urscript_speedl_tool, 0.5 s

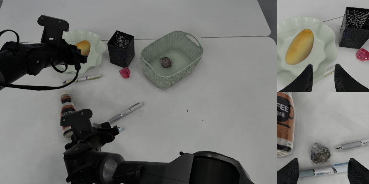R -126 626 239, -6 78 62, 94 -17 30, 58. L -194 510 441, 19 71 68, 96 1 -28, 25. Camera 695, 0 86 51, 100 0 0

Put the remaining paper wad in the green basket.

speedl(in_tool([-0.014, -0.011, 0.045, 0.00, 0.00, 0.00]), a=5) # right
rq_move(104) # right
speedl(in_tool([0.000, 0.000, 0.000, 0.00, 0.00, 0.00]), a=5) # left
rq_move(194) # left
